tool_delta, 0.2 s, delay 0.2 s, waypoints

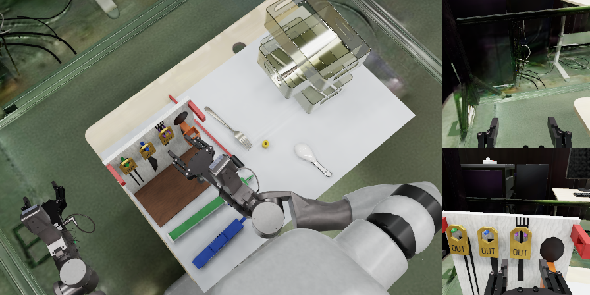R -92 937 301, -75 10 65, 66 1 75, 45. L -463 1087 224, -51 27 81, 85 3 53, 70. Camera 1206, 0 95 31, 100 0 0

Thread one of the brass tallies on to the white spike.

R502497522496501500500
